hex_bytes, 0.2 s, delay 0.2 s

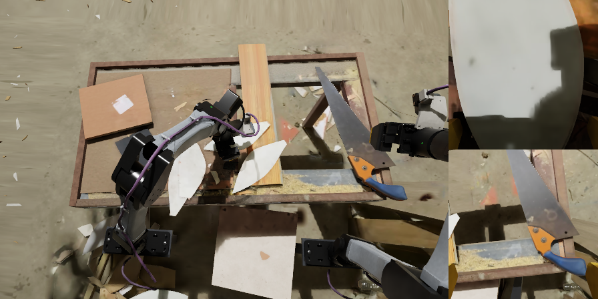R 406 594 221, 2 89 46, 100 1 -8, 93. L 14 878 312, 26 97 4, 27 -3 -96, 93. Camera 898, 0 95 30, 100 0 0

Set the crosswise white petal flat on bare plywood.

8008008008008008000007FE8077FF800800800000
